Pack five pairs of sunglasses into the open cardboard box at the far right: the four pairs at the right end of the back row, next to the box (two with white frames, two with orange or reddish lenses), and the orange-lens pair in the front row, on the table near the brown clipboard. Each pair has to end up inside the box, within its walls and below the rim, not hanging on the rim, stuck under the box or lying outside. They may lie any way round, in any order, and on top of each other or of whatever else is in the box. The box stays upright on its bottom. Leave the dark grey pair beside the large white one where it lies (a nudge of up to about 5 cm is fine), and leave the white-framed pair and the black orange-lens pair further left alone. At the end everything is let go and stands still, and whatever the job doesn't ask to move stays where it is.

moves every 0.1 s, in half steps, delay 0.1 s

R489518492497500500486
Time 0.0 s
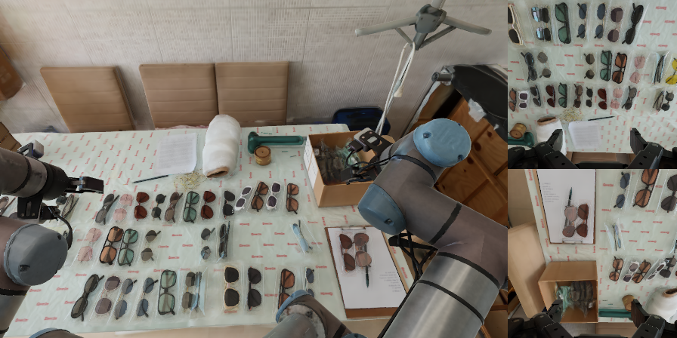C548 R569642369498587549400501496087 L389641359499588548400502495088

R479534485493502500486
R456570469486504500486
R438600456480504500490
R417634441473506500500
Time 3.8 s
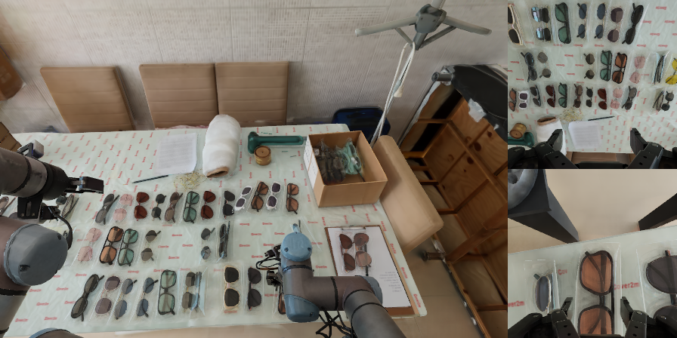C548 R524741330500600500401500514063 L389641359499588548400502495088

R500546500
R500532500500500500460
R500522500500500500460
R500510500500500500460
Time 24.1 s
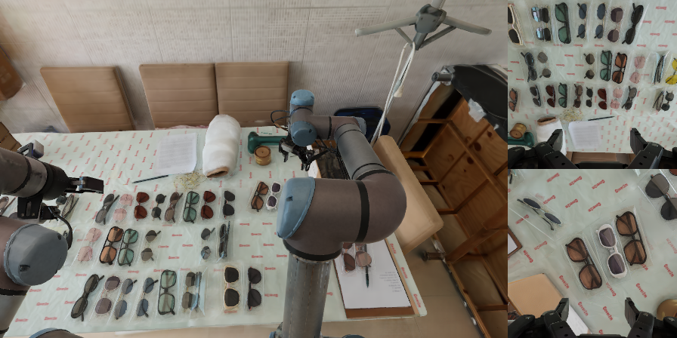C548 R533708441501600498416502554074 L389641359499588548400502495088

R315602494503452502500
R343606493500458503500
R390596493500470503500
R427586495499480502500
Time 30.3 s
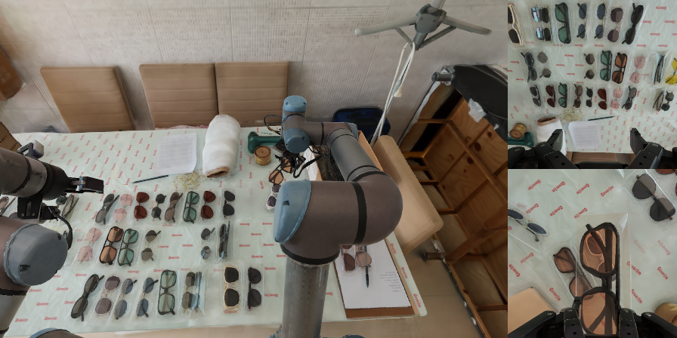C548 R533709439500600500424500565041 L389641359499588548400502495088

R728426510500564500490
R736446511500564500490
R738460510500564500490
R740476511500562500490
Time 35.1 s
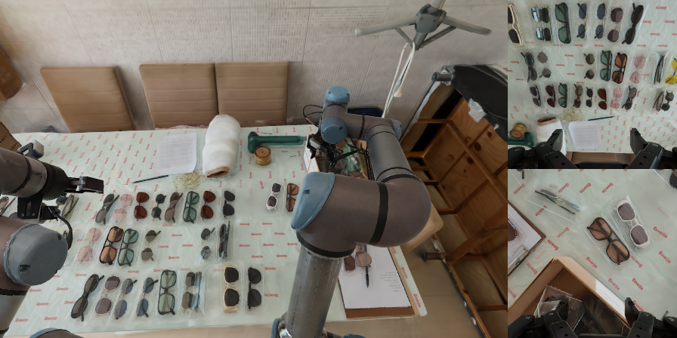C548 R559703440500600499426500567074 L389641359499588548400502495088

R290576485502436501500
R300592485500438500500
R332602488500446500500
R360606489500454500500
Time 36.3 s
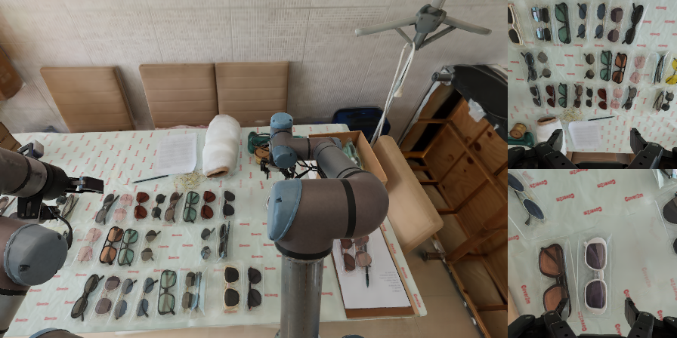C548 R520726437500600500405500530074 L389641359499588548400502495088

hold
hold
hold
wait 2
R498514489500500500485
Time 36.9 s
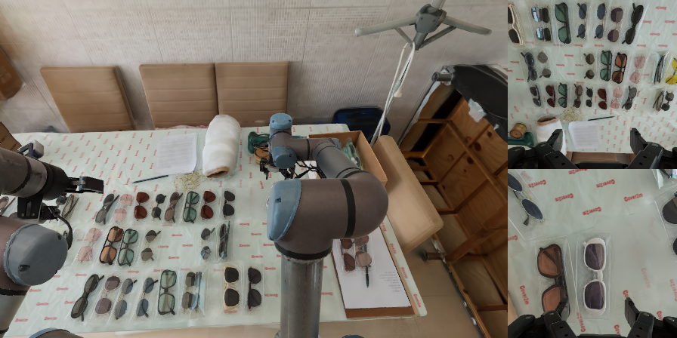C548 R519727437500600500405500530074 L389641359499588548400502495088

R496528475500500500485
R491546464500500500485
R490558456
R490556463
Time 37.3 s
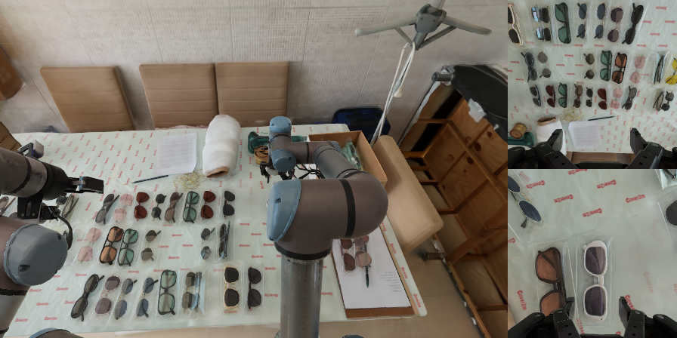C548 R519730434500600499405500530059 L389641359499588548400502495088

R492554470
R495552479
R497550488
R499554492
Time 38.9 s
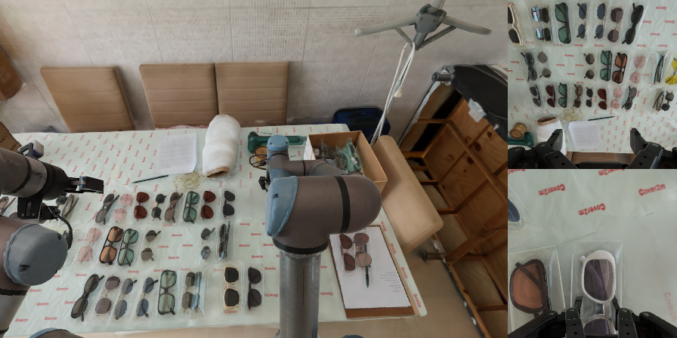C548 R517745430500600500405500530038 L389641359499588548400502495088

R500504497
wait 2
R500482497
R500462497
R503422500500498500490
R507384505500496500490
R535350520501490498490
R564328531501484498490
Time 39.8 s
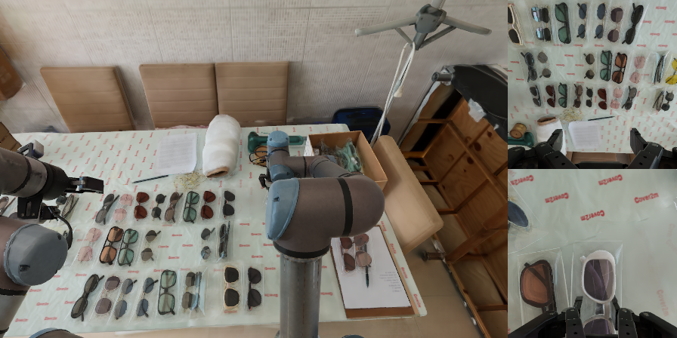C548 R518739430500600499404500529038 L389641359499588548400502495088

R601328548501480496490
R631332561501478496490
R655346571501476496490
R670358579501476496490
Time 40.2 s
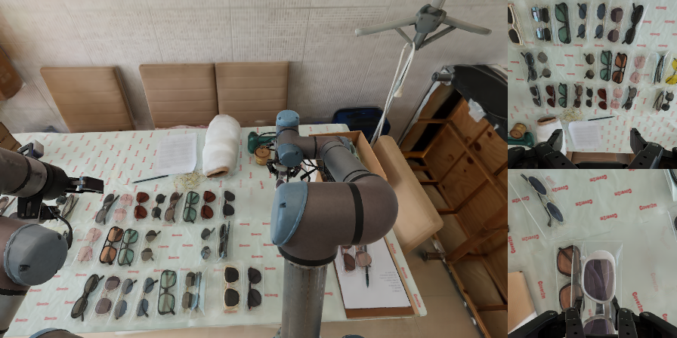C548 R527719435501600499403501522038 L389641359499588548400502495088

R683378584501476496490
R693394588501474496490
R702422592499474494490
R708442594498474496490
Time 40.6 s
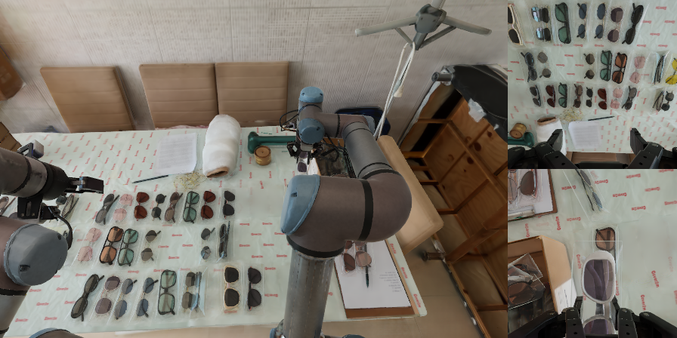C548 R548704445503600500401503512038 L389641359499588548400502495088

R713462598498476496490
R714478599500476497490
R714500599501476496490
R713520598501474496490
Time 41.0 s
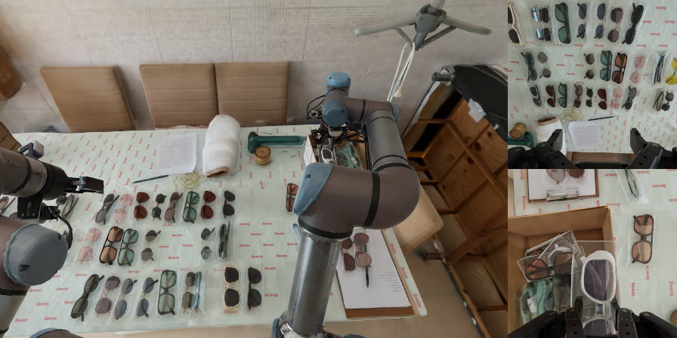C548 R573698457505600500400505502038 L389641359499588548400502495088

R684562582501480496490
R656602567500484497490
R610620546500490497490
R572626529498494499490
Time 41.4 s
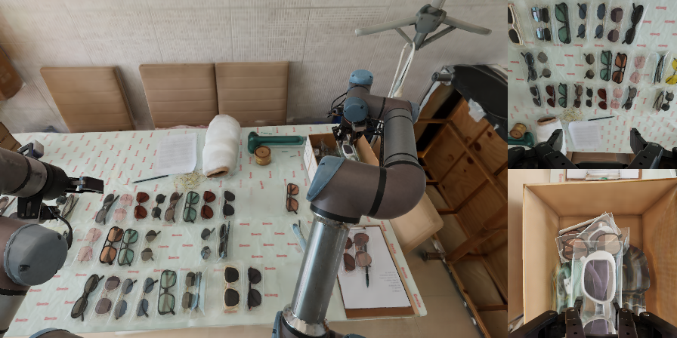C548 R595704467506600500400506493038 L389641359499588548400502495088

R544608517
R524592507
R515574503
R510560500
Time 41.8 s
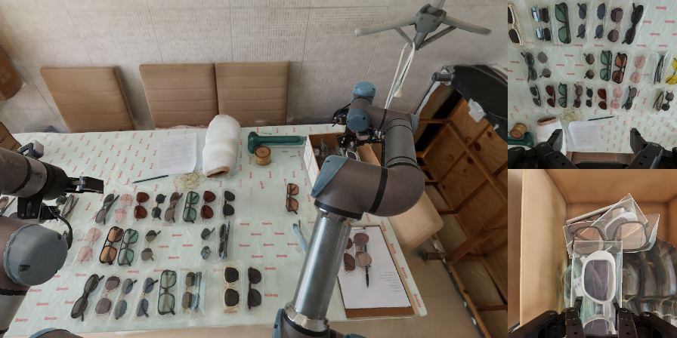C548 R602717470507600500401507491038 L389641359499588548400502495088

R506542499
R506528499
R504516498
R504510498
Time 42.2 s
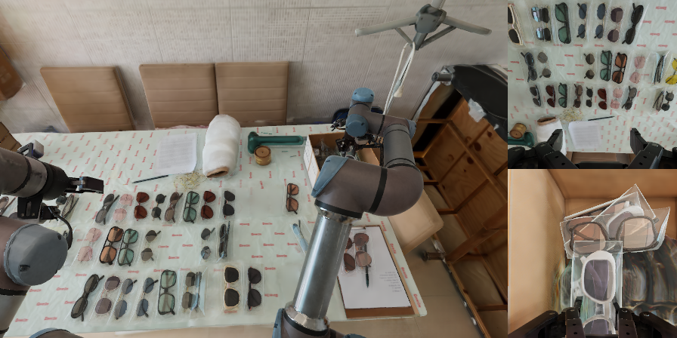C548 R602723470507600500401507491038 L389641359499588548400502495088

R504506498
R503504500
R503502500
hold
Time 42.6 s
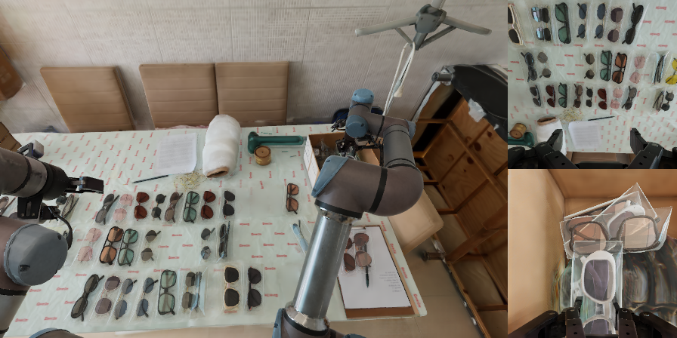C548 R602723470507600500401507491038 L389641359499588548400502495088

hold
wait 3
R500500500501500498516
R500498500501500498516
R500498500502500501516
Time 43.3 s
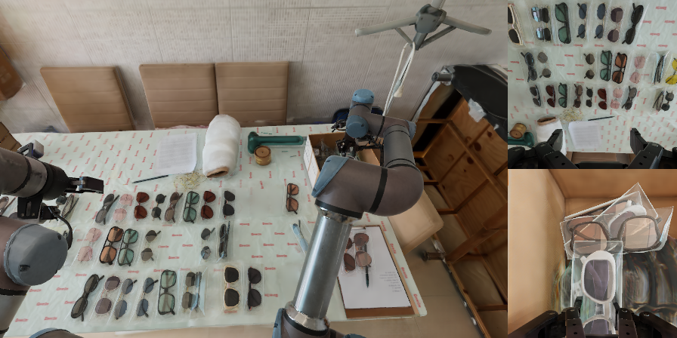C548 R603724470507600500401507491038 L389641359499588548400502495088

R498498499502500501516
R497478500502500501512
R497458500
R497420500
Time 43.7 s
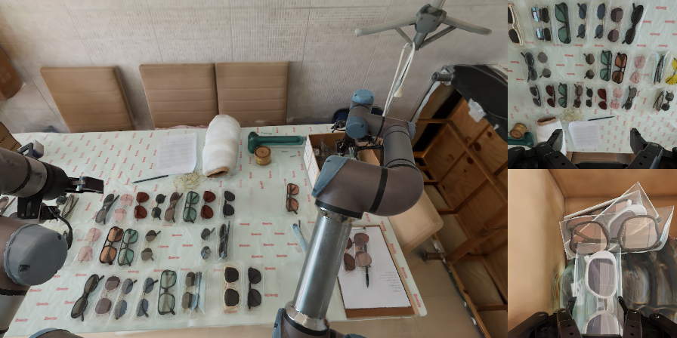C548 R602724470507600500401507491054 L389641359499588548400502495088

R496388499500502500500
R470358486499508502520
R445340473500514503520
R400366448499518504520
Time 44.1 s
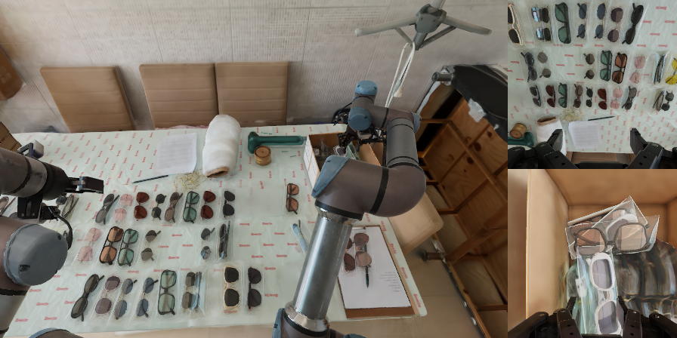C548 R602712469506600500401506492054 L389641359499588548400502495088

R363396427501520506520
R334436409501522506500
R316466396501520506500
R308482390501520506500
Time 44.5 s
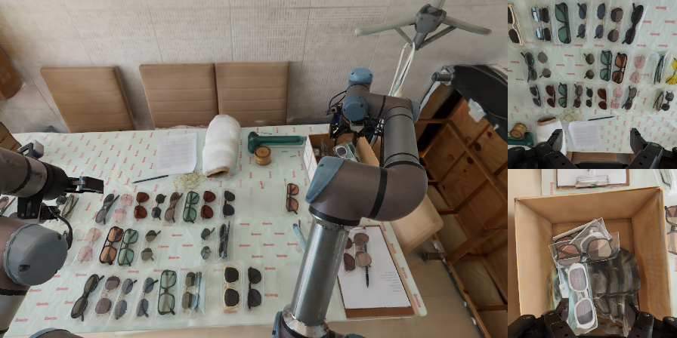C548 R587699462504600500400504500074 L389641359499588548400502495088

R303492387501520506500
R302498386499520504500
R300500384499520504500
R311534393499520504500
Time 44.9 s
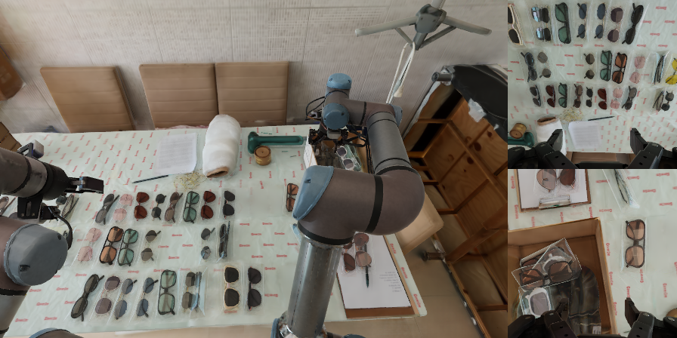C548 R567697451502600500400502507074 L389641359499588548400502495088

R324564399499518504500
R368612423500514503500
R408648447500508503500
R446658466
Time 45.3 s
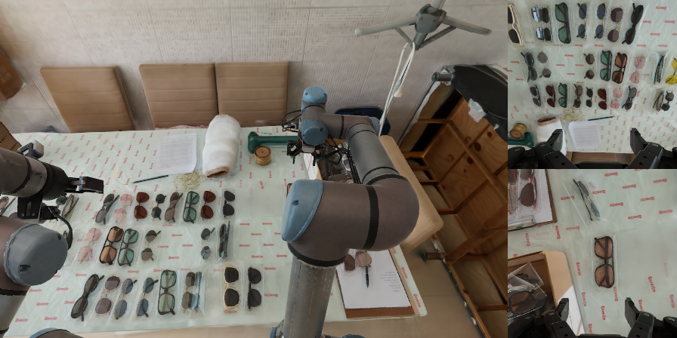C548 R544704437501600500401501516074 L389641359499588548400502495088

R470654481
R484630488
R492602494
R495568497
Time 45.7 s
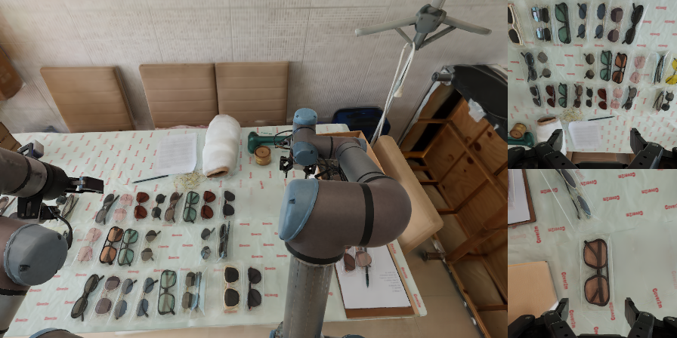C548 R539721434500600501401500517074 L389641359499588548400502495088

R497544498
R498526499
R497514500
R497508500
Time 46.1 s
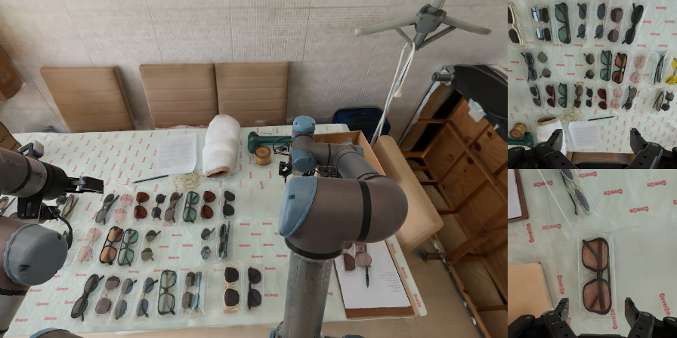C548 R539727434500600501401500517074 L389641359499588548400502495088

R497506500
R497504500
hold
hold
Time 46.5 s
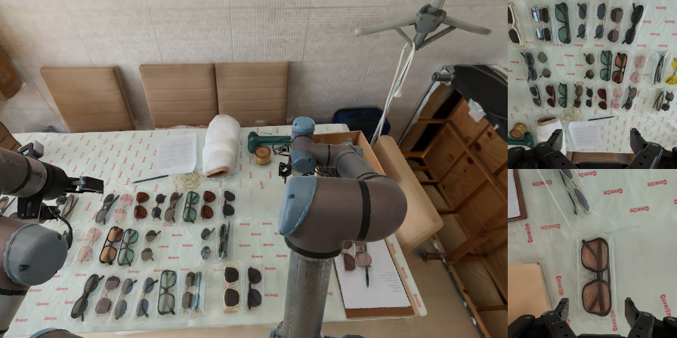C548 R538728434500600500401500517074 L389641359499588548400502495088

hold
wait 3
R499514487500498500494
R497528473500494500494
R497546463500490500494
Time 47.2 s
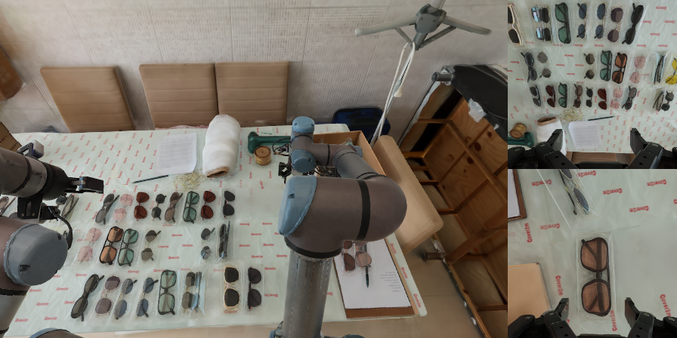C548 R538729434500600500401500517074 L389641359499588548400502495088

R494558457500488500490
R494558464500490500500
R496556470500492500500
R497554480
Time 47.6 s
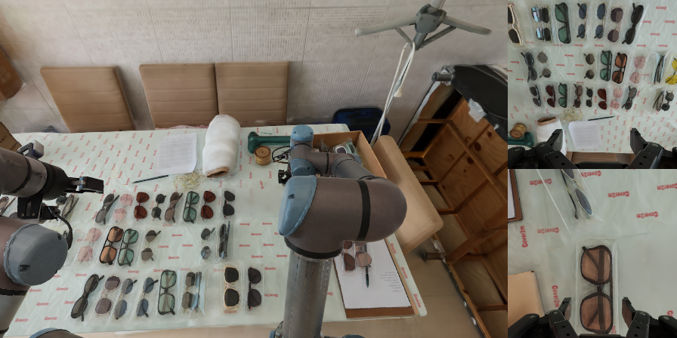C548 R538735430500600500401500513066 L389641359499588548400502495088

R498554486
R499554492
R499554494
R501550496
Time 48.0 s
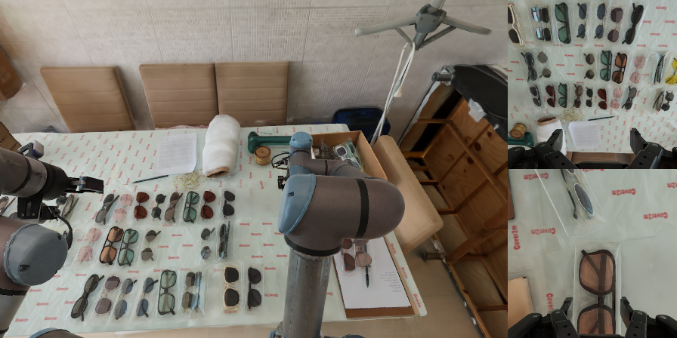C548 R537741428500600500401500511064 L389641359499588548400502495088

R500548497
R500536497500500500460
R500524497500500500460
R500514497500500500460
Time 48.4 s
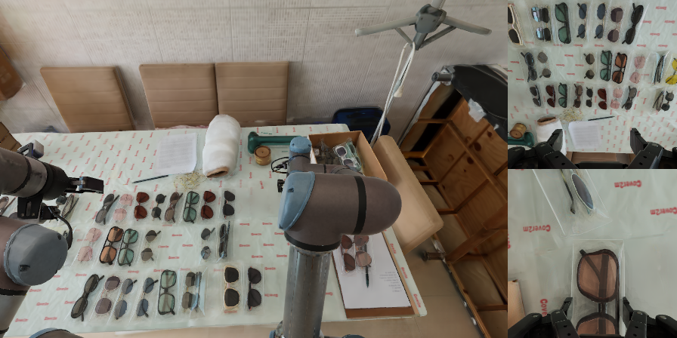C548 R537746428500600500401500511063 L389641359499588548400502495088

R500508497
R500504497500500500460
R500504497500500500460
R500504497500500500460
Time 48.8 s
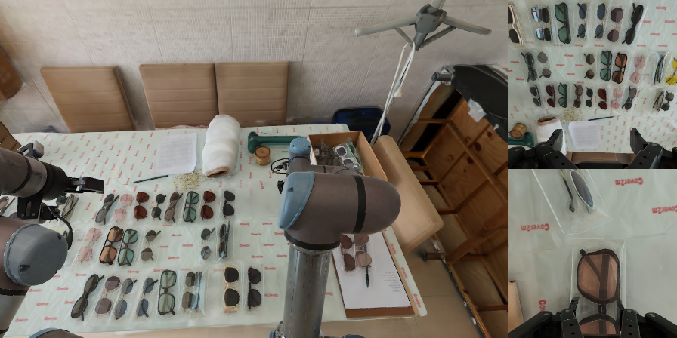C548 R537747428500600500401500511047 L389641359499588548400502495088

R500504497
R500504497
R500504497
R500504497
R501504496
R501482496
R501460496
R502418497
R503376502
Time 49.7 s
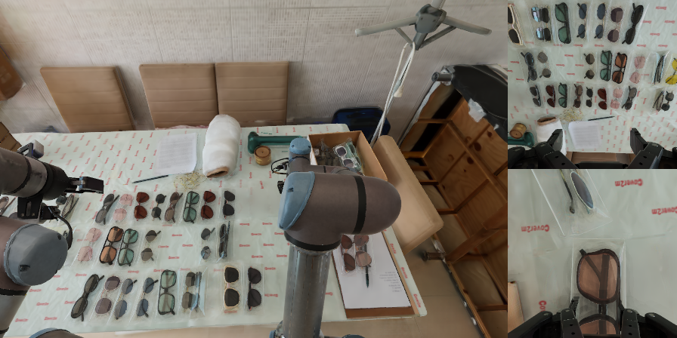C548 R537746427500600500401500511047 L389641359499588548400502495088

R514332515500498500490
R524302525500494500490
R547290544500490500490
R566284559500486500490
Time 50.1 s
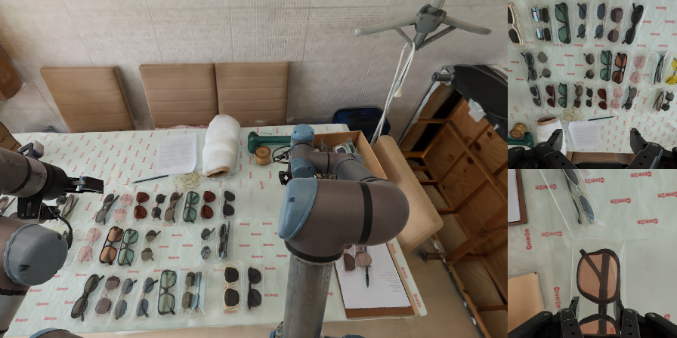C548 R538729429500600499401500510047 L389641359499588548400502495088

R593300583501484498490
R616318602501482498490
R638356623501480498490
R655394637500480500490
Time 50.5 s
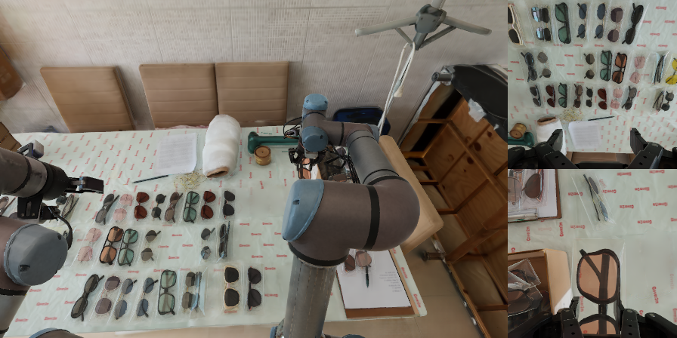C548 R548705438500600500400500504047 L389641359499588548400502495088

R666444646500480500490
R672482652500480500490
R653544634500484500490
R634594615500488500490
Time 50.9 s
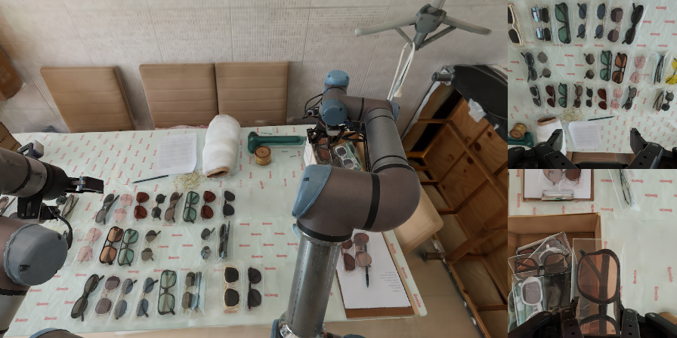C548 R566696456500600500400500496047 L389641359499588548400502495088

R595622580500492500490
R563632552
R538616529
R521596515
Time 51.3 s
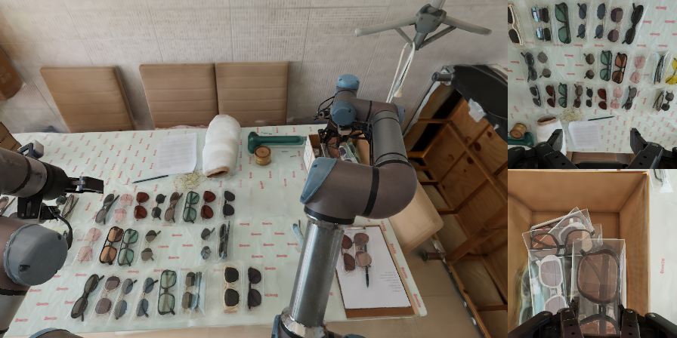C548 R579709467500600500400500491047 L389641359499588548400502495088

R511578505
R506562502
R506542499
R506526499
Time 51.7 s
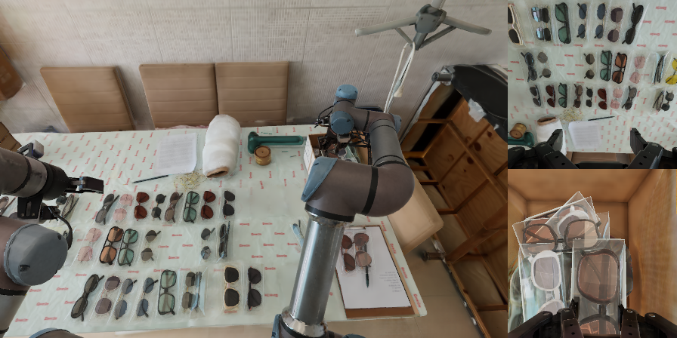C548 R580719468500600500400500491047 L389641359499588548400502495088

R504514498
R504508498
R503504500
R503502500
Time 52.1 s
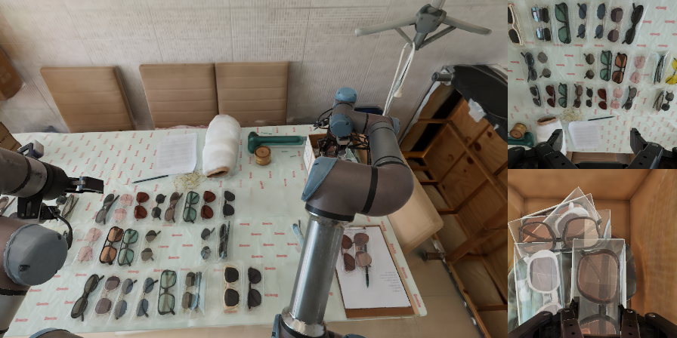C548 R581721468500600500400500491047 L389641359499588548400502495088

hold
hold
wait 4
R500500500500500500514
R500500500500500500513
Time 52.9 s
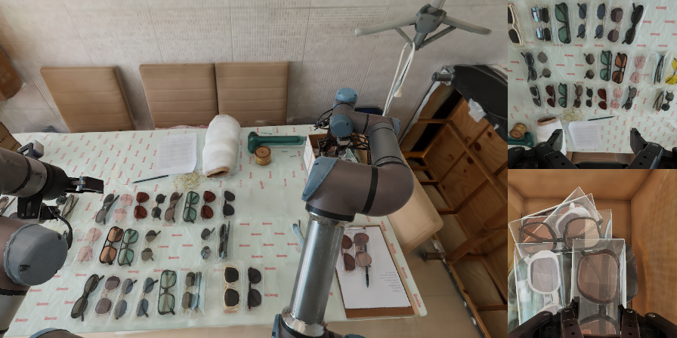C548 R581721468500600500400500491047 L389641359499588548400502495088

R500498500500500500513
R500498500500500500513
R500480500500500500509
R500464500
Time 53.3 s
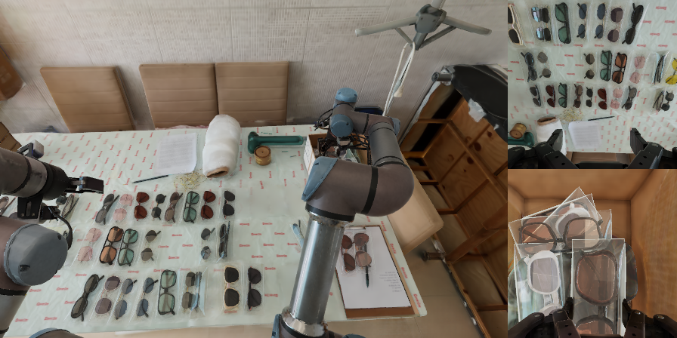C548 R581721468500600500400500491060 L389641359499588548400502495088

R500426500
R500394500
R500356500502500501527
R500332500502500501527
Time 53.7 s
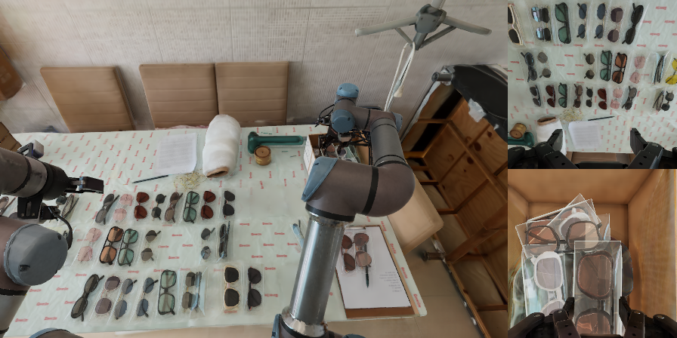C548 R581715468500600499400500491060 L389641359499588548400502495088

R500332500500500500527
R500340500501500498527
R500370500501500498511
R498398499
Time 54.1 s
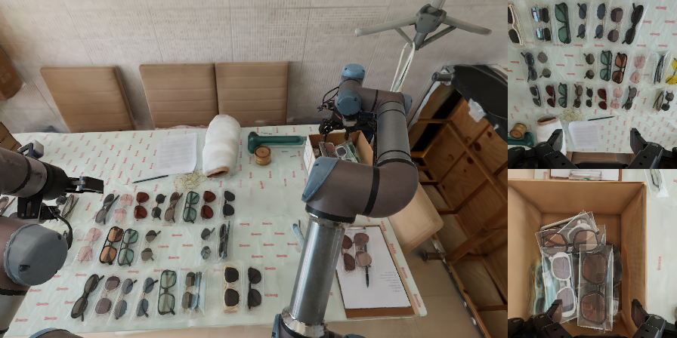C548 R581696468500600499400500491087 L389641359499588548400502495088

R498432499
R498458499
R497476500
R497486500
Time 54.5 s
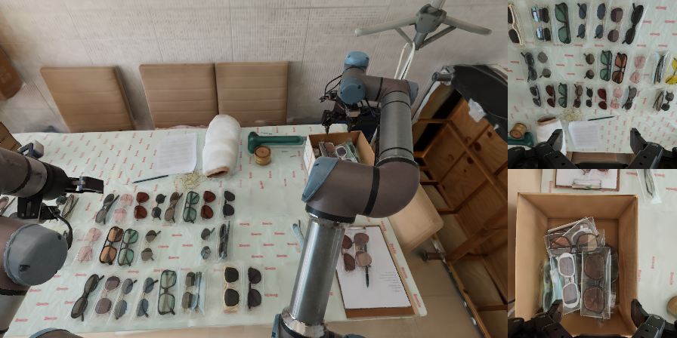C548 R581687468500600499400500491087 L389641359499588548400502495088

R497490500
R497494500
R497494500
R497496500
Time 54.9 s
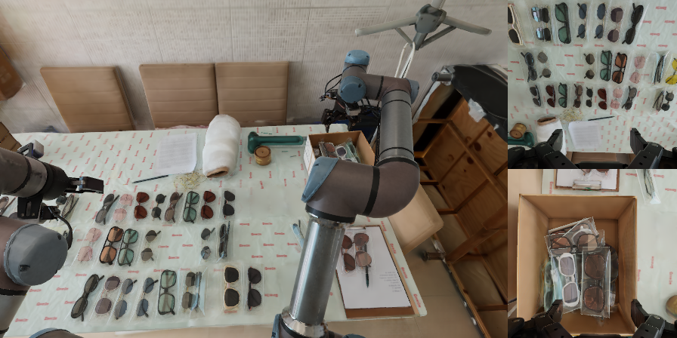C548 R581686468500600500400500491087 L389641359499588548400502495088

hold
hold
hold
hold
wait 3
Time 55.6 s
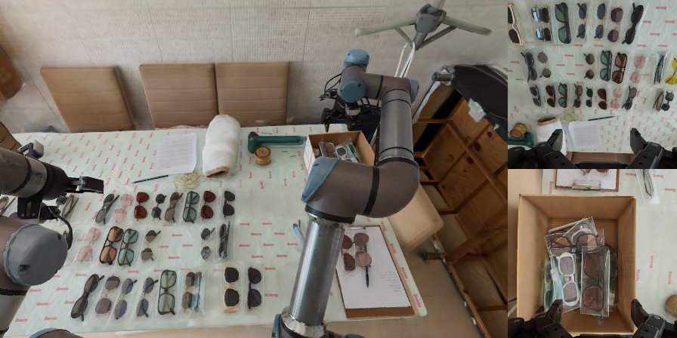C548 R581686468500600500400500491087 L389641359499588548400502495088

hold
hold
hold
hold
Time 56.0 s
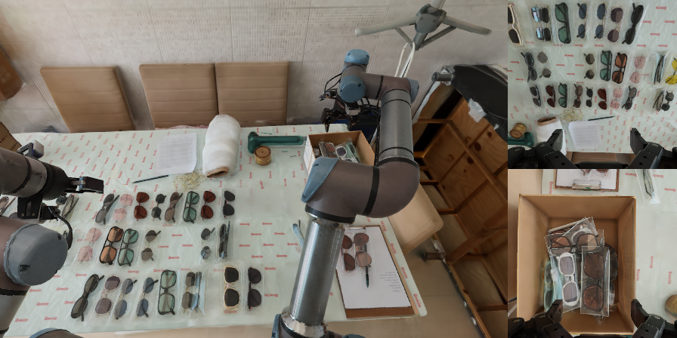C548 R581686468500600500400500491087 L389641359499588548400502495088

hold
hold
hold
hold
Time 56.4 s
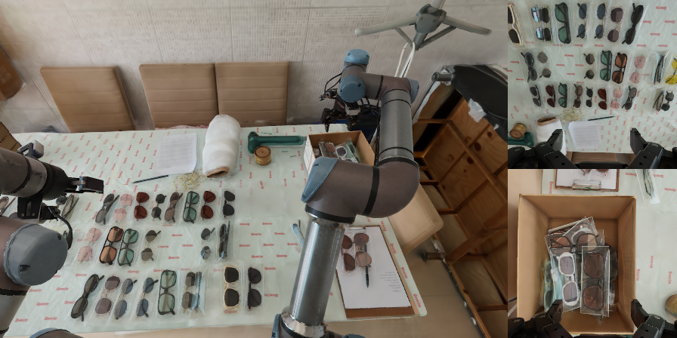C548 R581686468500600500400500491087 L389641359499588548400502495088

done
